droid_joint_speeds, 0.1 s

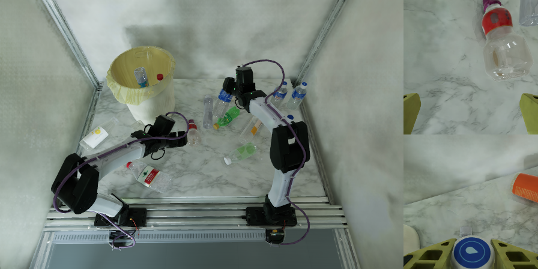R joints 18 109 87 -10 2 29, 540 -158 215, 82 19 -53, -3 -92 -39, 29. L joints -34 83 51 -23 -6 -36, 308 101 119, 52 -26 -81, -4 -96 28, 85. Camera -168 -10 963, 51 -2 -86, -1 -100 1

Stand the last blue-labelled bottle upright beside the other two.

[-0.18, -0.07, -0.27, 0.49, -0.15, -0.17, 1.00, 0.43, -0.07, 0.07, -0.55, 0.33, -0.07, 0.08]
